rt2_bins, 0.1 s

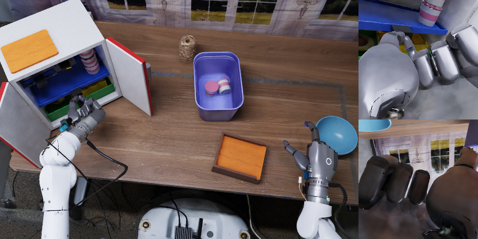R 475 -276 167, 75 31 -58, -61 67 -43, 76, tips -67 -120 237, -65 -209 236, -22 -139 132, -6 -145 127, 10 -152 120. L 556 476 144, 84 53 13, 53 -73 -43, 0, tips -44 164 216, -46 170 217, -24 151 121, -4 154 117, 18 153 117. Camera 25 59 1118, 44 5 -90, 11 -99 0

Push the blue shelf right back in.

0 128 128 128 128 128 128 47 128 128 128 128 128 128 128 128 128 128 128 128 128 128 128 129 129 128 128 128 128 255 128 128 128 128 128 128 128 128 128 128 128 128 128 128 128
